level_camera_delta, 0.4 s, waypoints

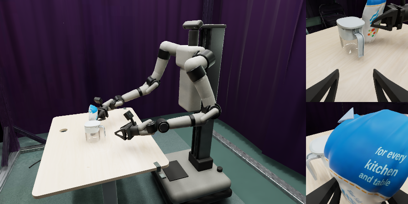R -371 520 1103, -33 21 -92, -94 0 34, 46. L -187 525 964, -89 25 38, 39 0 92, 54. Base. Camera 614, 0 34 94, 100 0 0

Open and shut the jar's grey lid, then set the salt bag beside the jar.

R498501501500501500526 L500500500500500500501 B500500500
